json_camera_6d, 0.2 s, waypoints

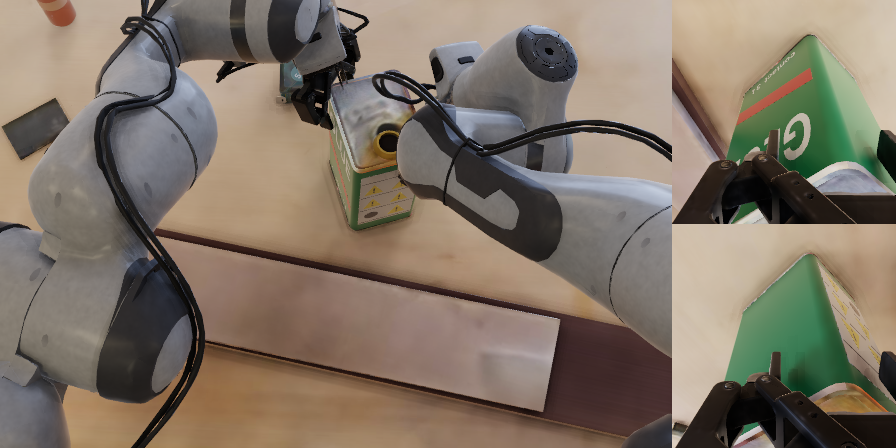R 118 -97 1005, -27 22 94, -47 82 -33, 73. L 4 -179 1041, 24 48 84, 49 -81 32, 73. Camera 1099, 0 -37 -93
{"right": {"position": [0.118, -0.097, 1.005], "rotation": [0.840, 0.528, 0.122, -0.468, 0.820, -0.328], "gripper": 0.073}, "left": {"position": [0.004, -0.179, 1.041], "rotation": [-0.841, -0.333, 0.426, 0.485, -0.812, 0.325], "gripper": 0.073}}

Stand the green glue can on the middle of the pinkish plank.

{"right": {"position": [0.109, -0.102, 1.008], "rotation": [0.825, 0.551, 0.126, -0.492, 0.809, -0.322], "gripper": 0.073}, "left": {"position": [0.014, -0.175, 1.039], "rotation": [-0.834, -0.336, 0.438, 0.494, -0.809, 0.320], "gripper": 0.073}}
